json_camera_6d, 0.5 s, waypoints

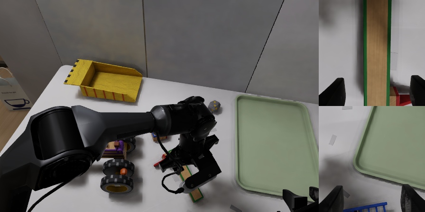R 279 175 472, -6 -11 99, 100 -8 5, 51. L 76 161 646, 1 63 78, -88 38 -29, 57. Camera 693, 0 -62 -78
{"right": {"position": [0.279, 0.175, 0.472], "rotation": [-0.073, -0.991, -0.109, 0.996, -0.079, 0.047], "gripper": 0.051}, "left": {"position": [0.076, 0.161, 0.646], "rotation": [0.477, 0.681, -0.556, -0.879, 0.376, -0.294], "gripper": 0.057}}

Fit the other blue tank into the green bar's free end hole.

{"right": {"position": [0.277, 0.174, 0.473], "rotation": [-0.068, -0.990, -0.126, 0.996, -0.075, 0.056], "gripper": 0.051}, "left": {"position": [0.081, 0.208, 0.689], "rotation": [0.459, 0.682, -0.569, -0.888, 0.359, -0.286], "gripper": 0.058}}
